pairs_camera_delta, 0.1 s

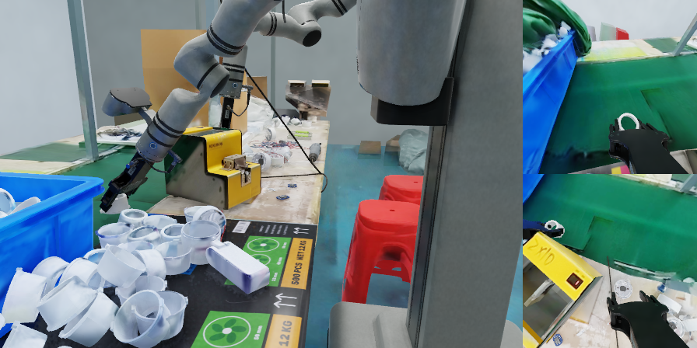R -108 -66 993, -18 96 23, -14 -26 96, 62. L -295 53 755, -62 68 39, 32 -24 92, 45. Camera 274, 0 -96 -26

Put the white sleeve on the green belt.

R: position x=-1 y=+2 z=-1 rotation rx=+0.2 ry=-0.3 rz=-0.1 grip=+1 | L: position x=+1 y=+2 z=-2 rotation rx=+0.4 ry=-0.7 rz=-0.6 grip=-11
